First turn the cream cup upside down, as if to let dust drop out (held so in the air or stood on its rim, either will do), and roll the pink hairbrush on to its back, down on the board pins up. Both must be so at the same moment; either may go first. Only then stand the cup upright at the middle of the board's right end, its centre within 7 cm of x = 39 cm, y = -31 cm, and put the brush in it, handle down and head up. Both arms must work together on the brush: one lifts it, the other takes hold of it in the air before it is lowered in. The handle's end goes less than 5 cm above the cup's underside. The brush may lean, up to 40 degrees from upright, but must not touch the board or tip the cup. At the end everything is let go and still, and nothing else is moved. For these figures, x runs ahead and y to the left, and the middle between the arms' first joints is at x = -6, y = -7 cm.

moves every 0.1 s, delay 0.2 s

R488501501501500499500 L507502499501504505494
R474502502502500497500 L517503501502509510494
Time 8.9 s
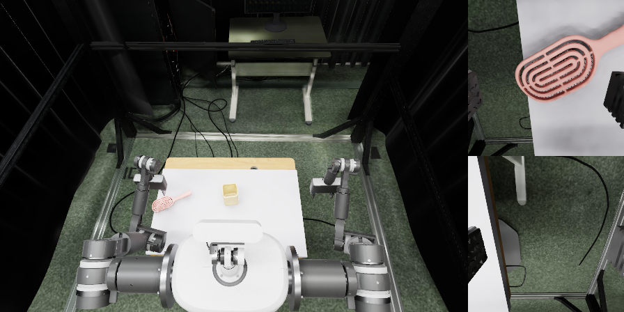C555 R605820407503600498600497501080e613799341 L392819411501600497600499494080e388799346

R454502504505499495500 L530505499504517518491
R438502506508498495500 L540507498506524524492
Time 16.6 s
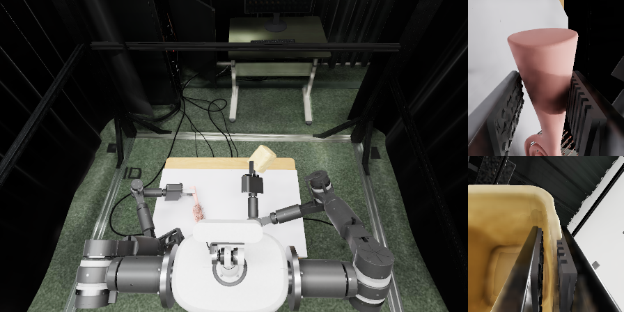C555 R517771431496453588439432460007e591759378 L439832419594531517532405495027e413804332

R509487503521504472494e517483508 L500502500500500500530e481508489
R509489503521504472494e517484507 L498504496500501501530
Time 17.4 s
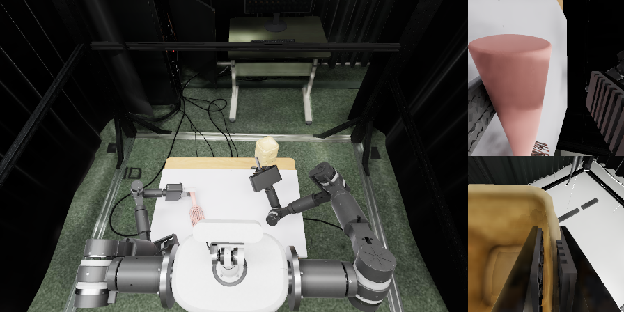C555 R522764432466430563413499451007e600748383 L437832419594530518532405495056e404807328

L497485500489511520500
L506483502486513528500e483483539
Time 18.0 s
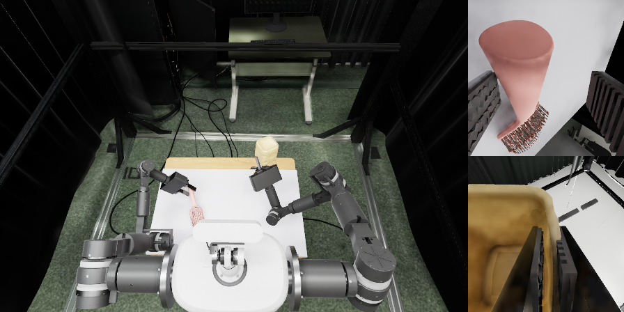C555 R522764432465430563413499451007e600748383 L437826417563576486578437508056e397799346

L514488504505499535500
L514491504509497534500e510488517
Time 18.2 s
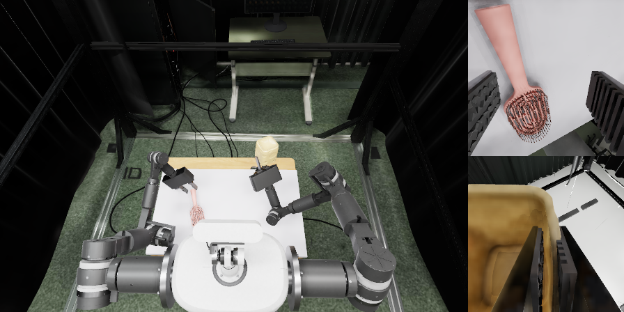C555 R522764432465430563413499451007e600748383 L438823418539591486592462509056e400795352

L511500502509497524500e501494510
L507508501508499516500
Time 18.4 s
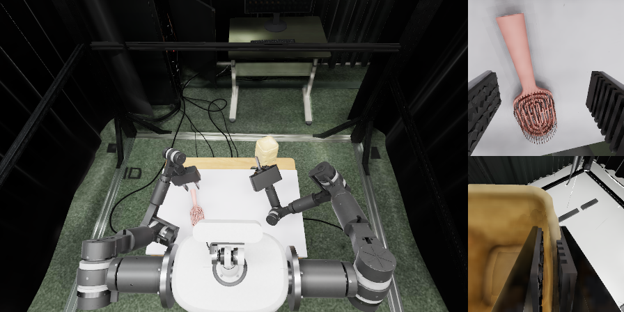C555 R522764432465430563413499451007e600748383 L441821419514599493599487511056e402793356

L503510499503499508500
L503508499
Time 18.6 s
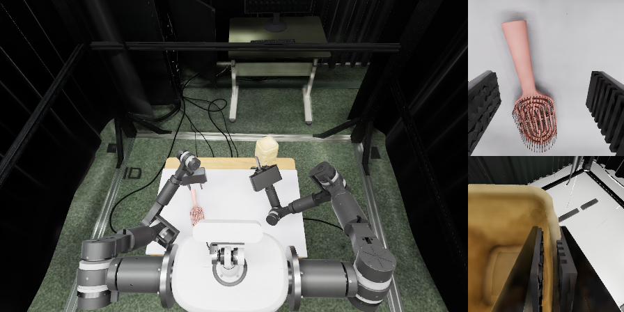C555 R522764432465430563413499451007e600748383 L442822420502600499599499511056e403792357

L501504500e492499502
Le492499503
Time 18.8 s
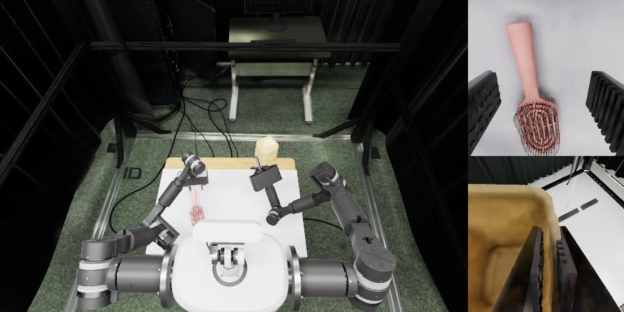C555 R522764432465430563413499451007e600748383 L443823420500600499599500511056e403792357

L498501500
hold
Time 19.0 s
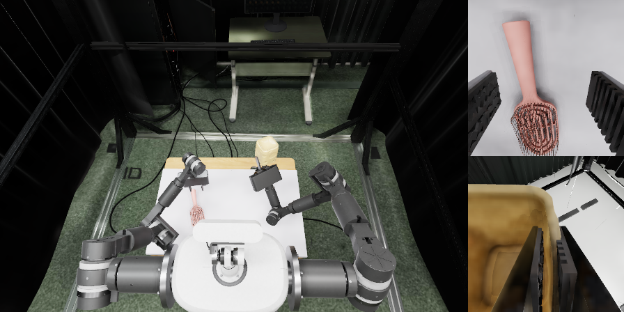C555 R522764432465430563413499451007e600748383 L443824419500600499599500511056e402792357

hold
hold
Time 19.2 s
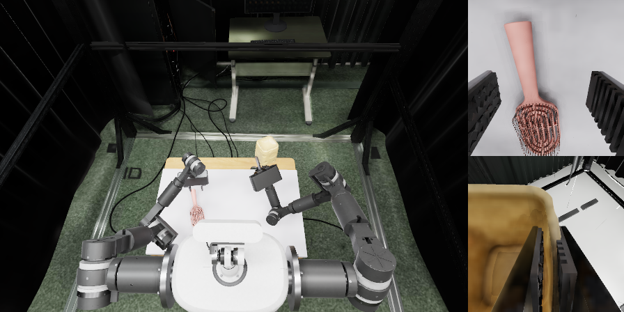C555 R522764432465430563413499451007e600748383 L443824420500600499599500511056e402792357

R501503499503499495494 L496508500500498500489
R503507497506498489494 L493516501500495500489
R506513495511498480494 L488528501500493500495
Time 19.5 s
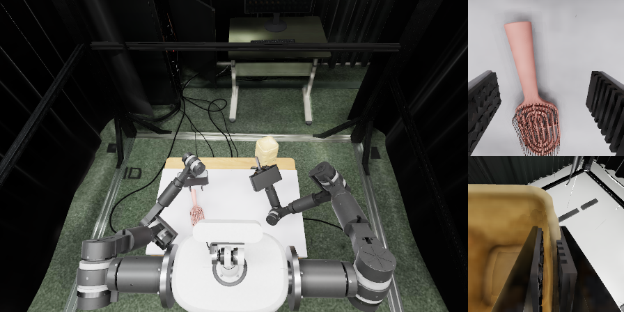C555 R522764432463430561413502450007e601747383 L443825420500600500599500512050e401793357

R508517493516498473494 L484537501500491500500
R510520492519498471494 L487536499499493501500e485509489
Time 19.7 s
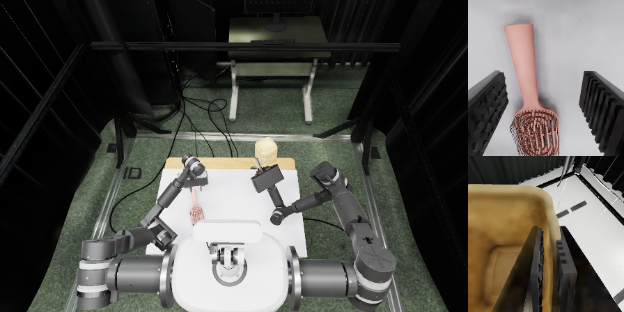C555 R522767430452432555416518450007e603745384 L441830421500600500599500517047e400794354

R511519492520497472494 L492532498499496501500e488506493
R511520492521497473494 L494523499
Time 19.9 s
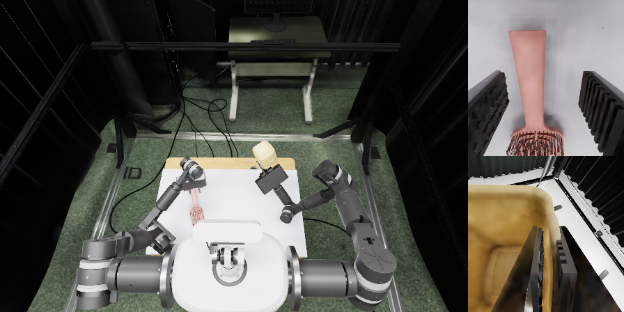C555 R524771428436437545423544453007e607741385 L438838421500600500597500524046e397796352

R512520493522498474494 L497516498
R512520493523498474494 L499508499
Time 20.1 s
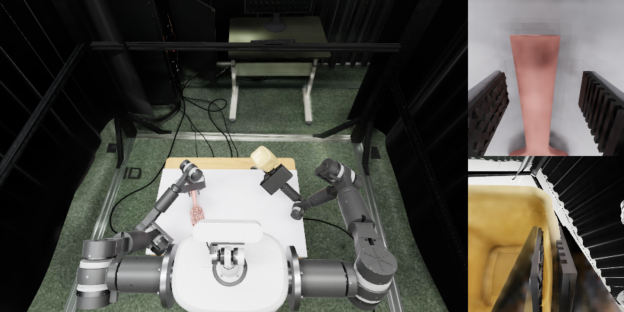C555 R526776426423446534436566460007e609736386 L437843421500600500597500525046e396797351

R511520492524497475494 L500504499
R512519493525497477494 L500501500500500500460
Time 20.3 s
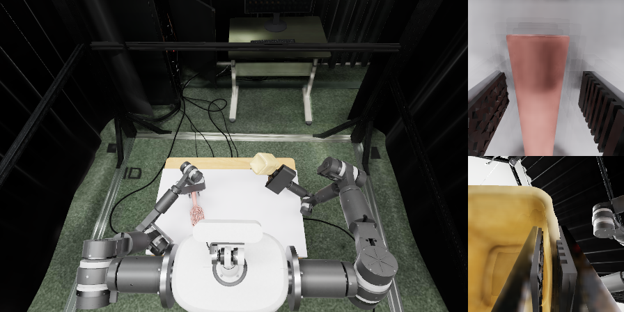C555 R528781424413457524452583473007e611731387 L437845421500600500597500525046e395798350

R513520493526497477494 L500500500500500500460
R513520494526496477494 L500498500500500500471
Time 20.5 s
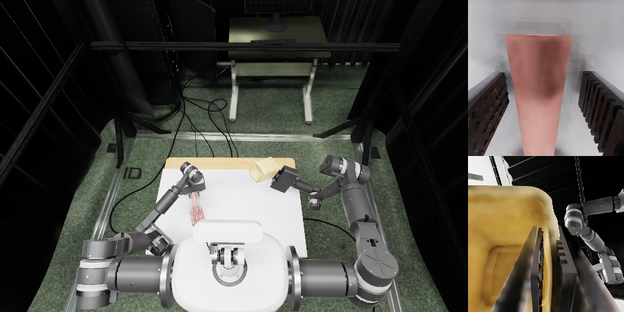C555 R530785422406471515469594490007e612726388 L437845421500600500597500525029e395798350

R513519494525495478494e506471501 L500496500500500500474e495497504
R513519494526495479494e505471500 L501484500500500500475e496495507
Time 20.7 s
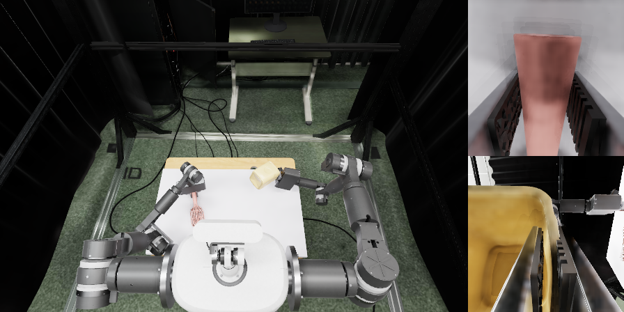C555 R533790421401486507487599509007e613720388 L437845421500600500597500525027e395798350

R514517495527495481494 L500473501500500500475
R515518495526493481494 L512471502501496496490
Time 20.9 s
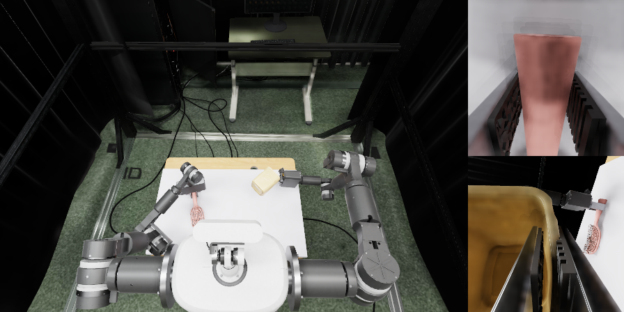C555 R535795419400502502502596529007e614714388 L436843420499600499597501525027e394797351

R514518495526493480494 L522473501500492493490
R514518496527493481494 L532479500499488491490
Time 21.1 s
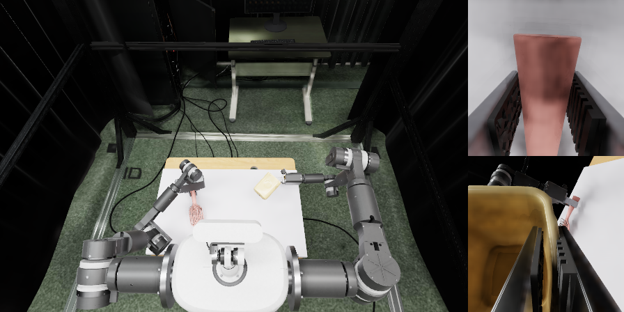C555 R539800418401517499514586549007e614707388 L437837421501600500596500528027e396796353

R514517496527492481494 L540485501499485489490
R514517496527491481494 L543487499498485488490e520498499
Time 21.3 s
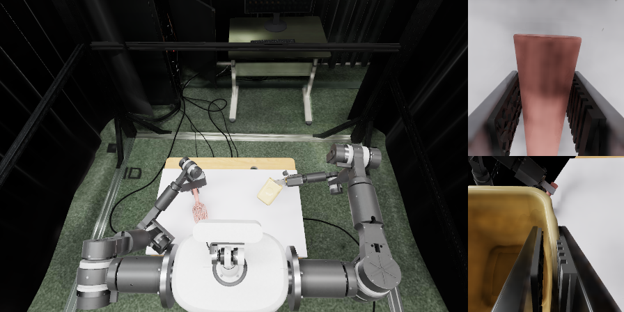C555 R542804417405532499523571567007e612701388 L443832421507600499593494536027e400795353

R514516496526490482494 L542486499497485488490e516497501
R515516496525490482494 L539486499496485489490
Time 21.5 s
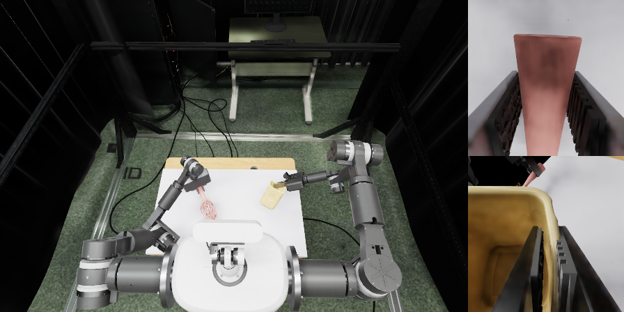C555 R545809415412547500527551582007e611694387 L453830420516599499587486548027e405795353

R515516496526490481494 L541485499495485488490
R510517497521492485494 L542485498493485488490e515495502
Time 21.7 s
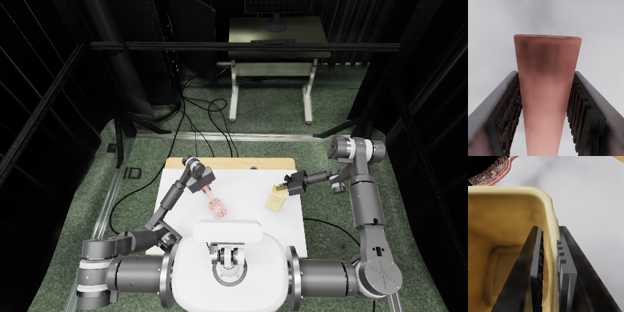C555 R549814414419559504526529592007e610689386 L461827420524597499579481558027e409795352

R507518497515494489494e563512487 L542485498492485488490e509495504
R504519498507497494494e570525488 L537485500493486490490
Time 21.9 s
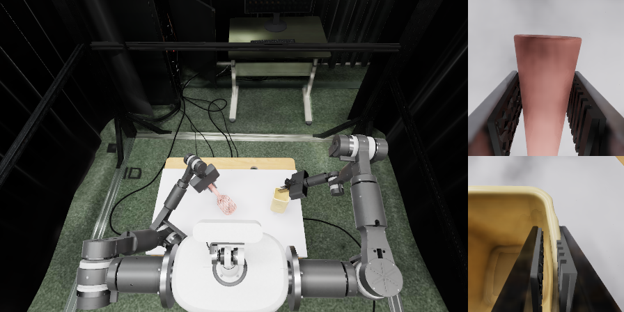C555 R552818413427567509521509597007e615687384 L471824419534594497569477569027e413794352

R501509507502503502494 L539485498491485489490
R503511501 L542485498490485489490e514495501
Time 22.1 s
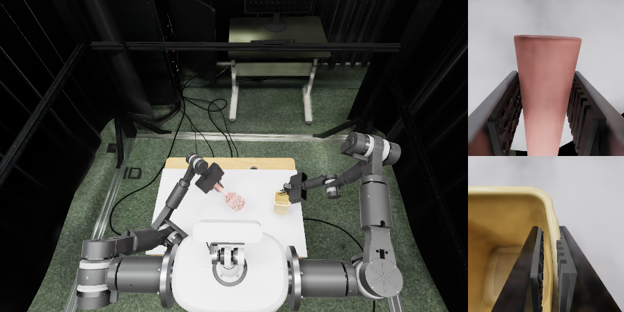C555 R553821413430571512518501598007e624690382 L478821420541591496559477577027e417793352

R500506499e515512497 L542485498489486489490e509494504
R500502500500500500528e517510495 L538485498488487490490
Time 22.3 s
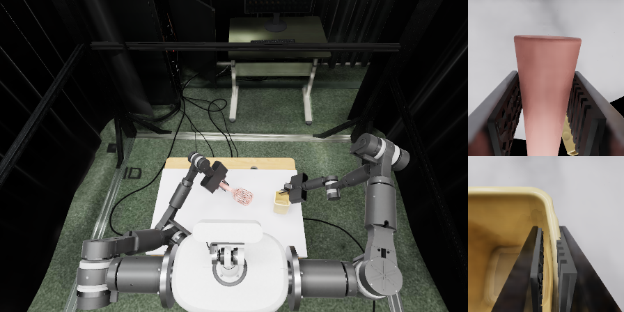C555 R553824413431571512518501598007e630693381 L488817419550586495546479586027e421792352

R501500501500501501528 L538485498487486490490
R502498500499501501515 L539484498488487490490e512494502
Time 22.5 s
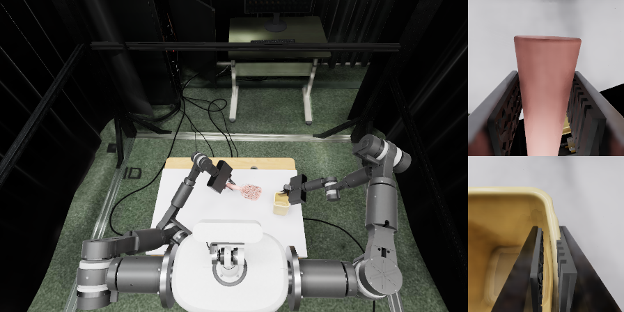C555 R552824413430571512518500598018e632695380 L495815419556583493536484592027e424791352

R502496499 L537485497487489491490e501495506
R507483499500500499504e516489490 L522491499492493495490
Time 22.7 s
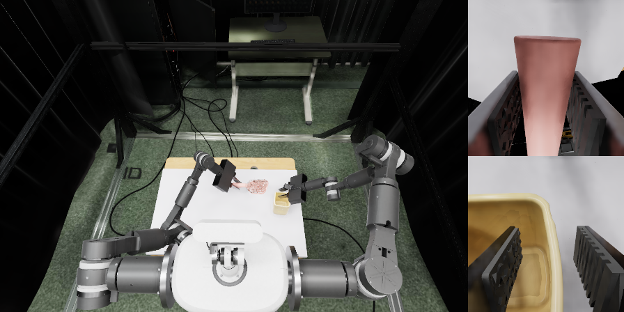C555 R552824413430570513519501598034e634696380 L505811418564576492524491597027e427790352

R512471498e522479485 L512495500496496497490
R511457499501500501519 L506498499498498498490e485500508
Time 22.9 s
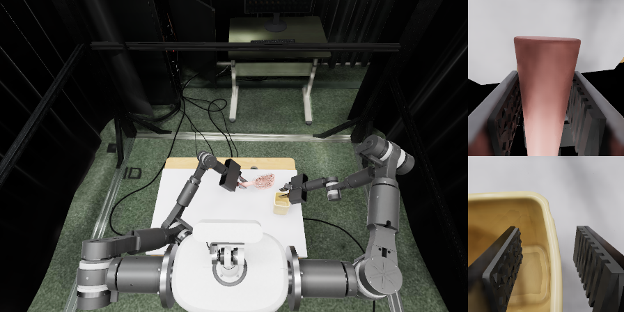C555 R554822412431571511518502598036e636693378 L509809418567574490518497598027e428789352

R507448499501500500518 L502499500e476500513
R500442499501500500522 L496503501
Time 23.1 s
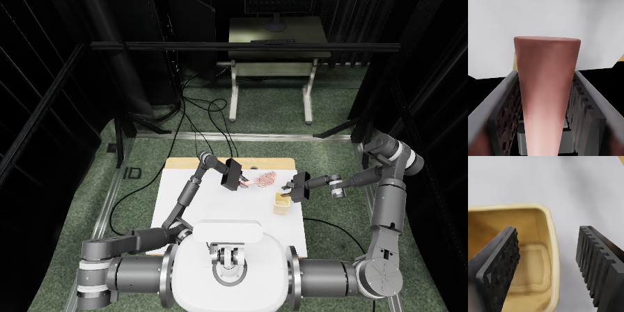C555 R556813412430570512518502598050e638687375 L512808417570571490516499599027e426789354

R496438499501500500518e493446477 L497501501
R494438499501500499512e488446475 Le482497511
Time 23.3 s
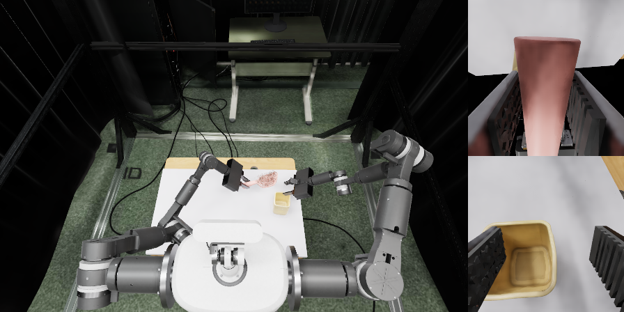C555 R556801411430570512519502598068e638676371 L511809418569572490516498599027e423789355

R493438499501500500507 Le476496514
R493442498 L496503501
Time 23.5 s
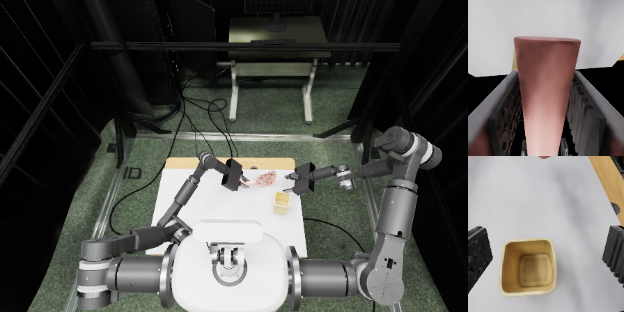C555 R555788411430570512519502598077e635665366 L512808417570571490516499599027e421788356

R493446498
R491467501 L502499499e477493515
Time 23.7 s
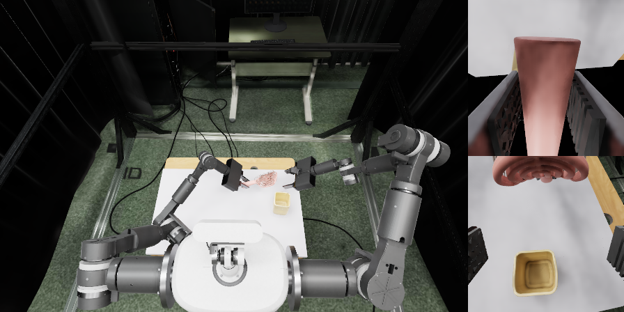C555 R553776410429570512519502598079e632655361 L510809418568573491516498599027e418788358

R489488502 Le472491518
R491499501 L495503501
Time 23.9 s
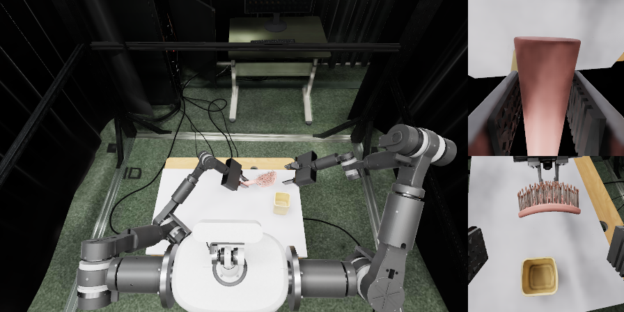C555 R551767410429570513519501598079e628649357 L512808417570571490516498599027e415788359

R494503500
R498503500 L502500499e485493511
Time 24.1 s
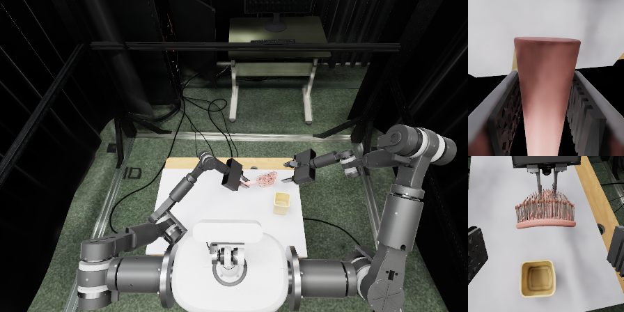C555 R550767410430570513518501598079e627647357 L511809418568573491516497599027e413787361

Le485493511
L498501500
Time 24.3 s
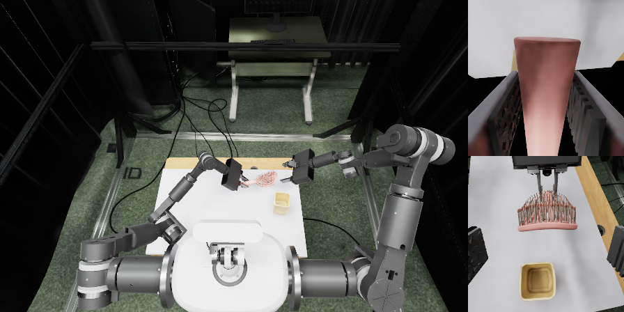C555 R549768410430570513519501598079e627648357 L512808418569572490516498599027e411786362

hold
hold
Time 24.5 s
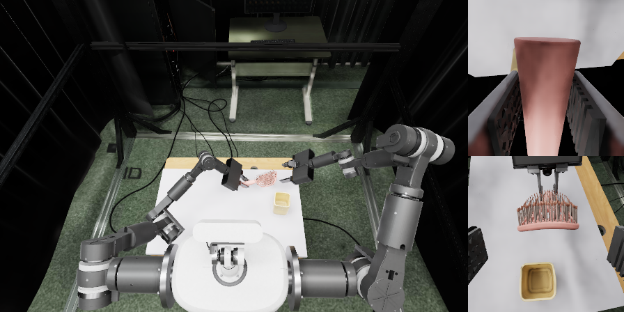C555 R549768410430570513519501598079e627648357 L511808418569572491516498599027e410786363

hold
hold
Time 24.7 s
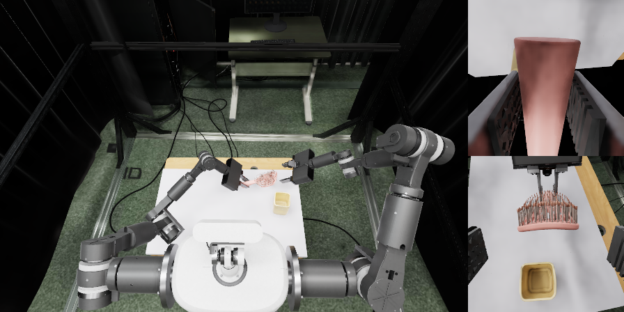C555 R549768410430570513519501598079e627648357 L511808418569572491516498599027e409786363

hold
hold
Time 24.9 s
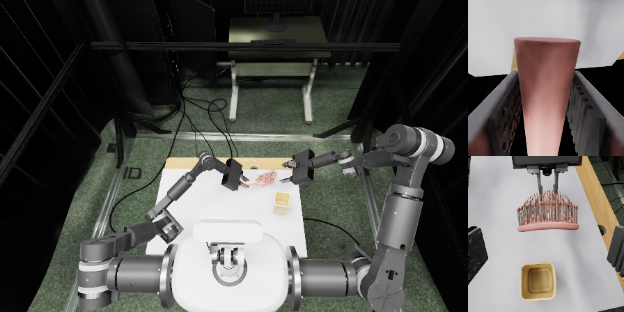C555 R549768410430570513519501598079e627648357 L511808418569572491516498599027e409786363

hold
R497503500
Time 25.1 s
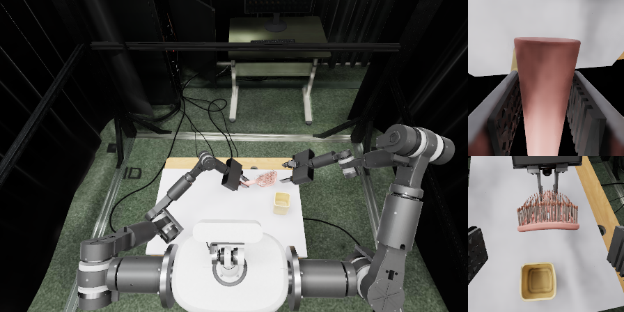C555 R549768410430570513519501598079e627648357 L511808418569572491516498599027e409785363

R494506501
R490511502501499500500
R487515502
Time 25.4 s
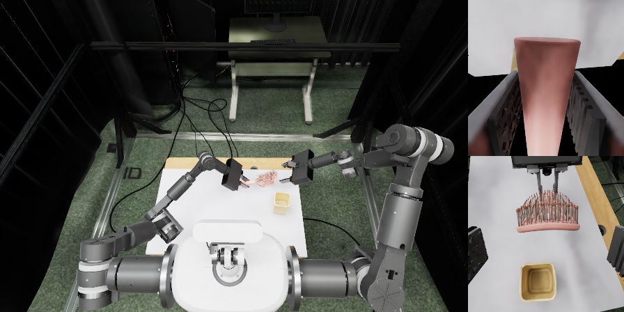C555 R548769410430570512519501598079e627649359 L511808418569572491516498599027e409785363

R485517502
R484518502
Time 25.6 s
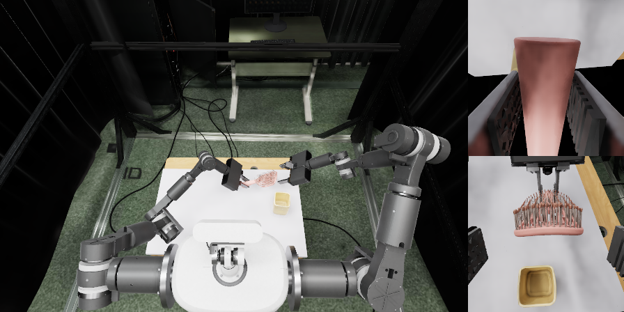C555 R545772411430570513518500598079e626652361 L511808418569572491516498599027e409785363

R483518502
R482517502
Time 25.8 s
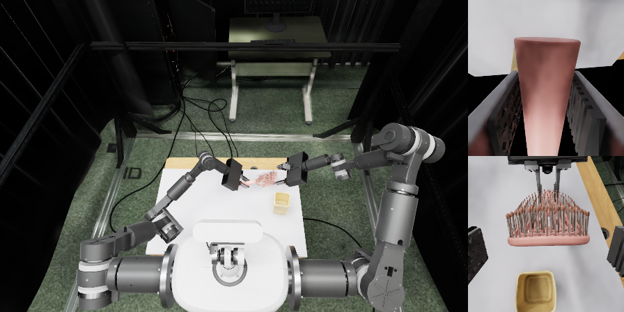C555 R542776412430570513518500598079e626655364 L511808418569572491516498599027e409785363

R486513501
R491509500
